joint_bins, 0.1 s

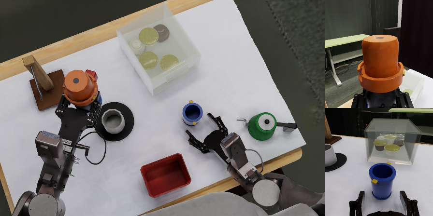R joints -16 42 -55 -82 23 -36 -33, 302 -189 31, 92 26 -29, 27 -96 -1, 69. L joints 1 44 45 -107 -29 -15 6, 429 57 261, 77 -64 0, -64 -77 0, 48. Camera 97 9 1214, 24 -10 -97, -39 -92 0

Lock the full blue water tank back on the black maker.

131 126 128 130 129 129 130 255 128 128 128 128 128 128 128 122
